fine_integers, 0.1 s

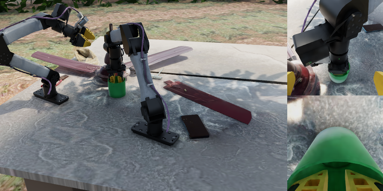R 218 45 70, -1 0 -100, 49 -87 0, 16. L 171 154 289, 44 -79 -42, -87 -49 1, 92. Camera -837 -781 711, 74 47 -48, 53 -85 -1
21835,4499,6974,-30407,-7871,138,1640,17147,15402,28892,19550,-11375,12519,9249

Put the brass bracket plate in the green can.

21969,4172,11384,-30471,-7926,177,1698,17147,15401,28887,19555,-11374,12499,9300
